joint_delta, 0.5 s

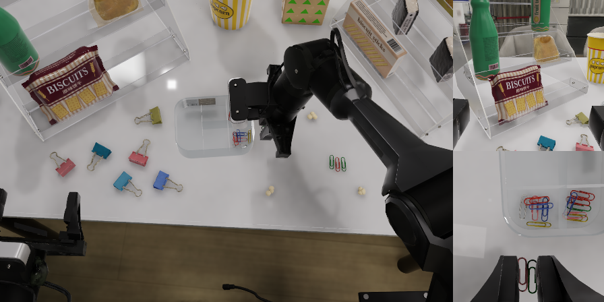R joints 27 116 -93 12 62 -68, 352 -54 82, -2 22 -97, 100 9 0, 11. L joints -3 3 0 -1 7 0, 180 289 178, 100 -1 -3, -1 -100 -6, 90. Camera 7 6 850, 36 1 -93, 4 -100 0

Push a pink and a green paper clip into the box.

R541559404498524538498
